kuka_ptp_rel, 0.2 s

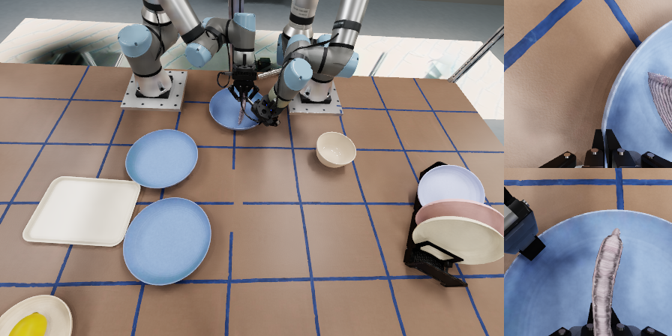R joints 157 -80 138 -158 -112 64, 134 33 50, 39 0 -92, 0 -100 0, 6. L joints -103 -86 -147 -47 72 30, 205 105 37, -24 -27 -93, -62 -70 36, 4. Camera 813 17 707, -50 6 -87, 2 100 6

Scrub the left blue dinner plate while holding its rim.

R: PTP_REL {A1 1.63, A2 0.19, A3 -0.53, A4 0.99, A5 -0.24, A6 1.74}
R: GRIP(0.3)
L: GRIP(0.2)
